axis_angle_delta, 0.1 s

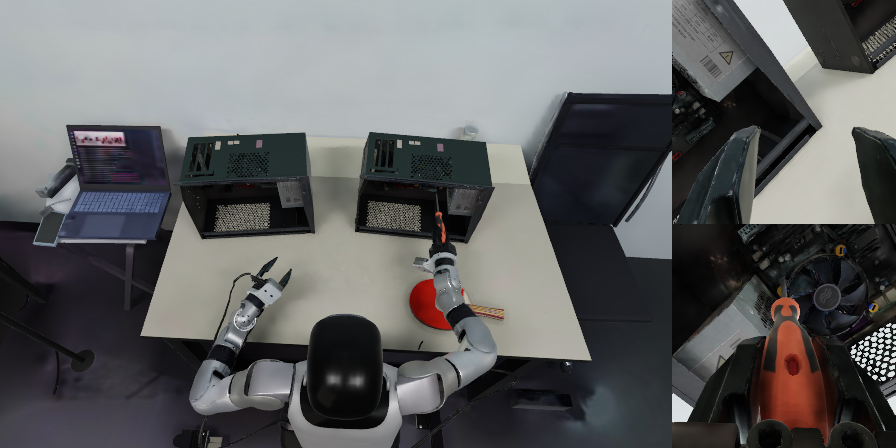R 452 -247 155, 100 -1 -5, 4 77 64, 22. L 327 176 124, 88 -47 0, -39 -73 -57, 45. Camera -165 13 1047, 57 2 -82, 6 -100 1

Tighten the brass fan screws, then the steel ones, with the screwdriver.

right position: 0.5 -0.8 1.1; rotation: -0.18 -0.68 -0.71 2.4; gripper: 0.0
left position: 0.0 0.0 0.0; rotation: -0.16 -0.22 -0.96 0.1; gripper: 4.5
